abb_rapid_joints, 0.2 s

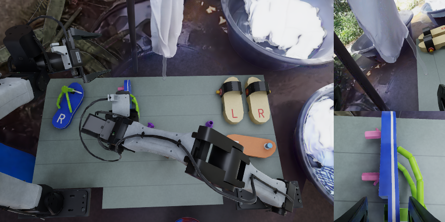R joints 69 142 109 -37 39 59, 293 125 160, 68 2 -73, 5 -100 2, 40. L joints -1 102 57 23 71 49, 406 166 353, 28 -95 -12, -86 -19 -47, 98. Camera 55 3 883, 31 -3 -95, -3 -100 2
T_ROB_R: MoveAbsJ [68.7,142.0,108.6,-36.9,38.5,58.5], vmax, fine, tool0;
T_ROB_R: g_MoveTo 40.2;
T_ROB_L: MoveAbsJ [-1.4,102.0,57.1,23.0,71.1,49.3], vmax, fine, tool0;
T_ROB_L: g_MoveTo 97.6;

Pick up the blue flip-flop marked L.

T_ROB_R: MoveAbsJ [67.2,143.4,109.2,-34.9,36.9,56.5], vmax, fine, tool0;
T_ROB_R: g_MoveTo 39.9;
T_ROB_L: g_MoveTo 98.0;
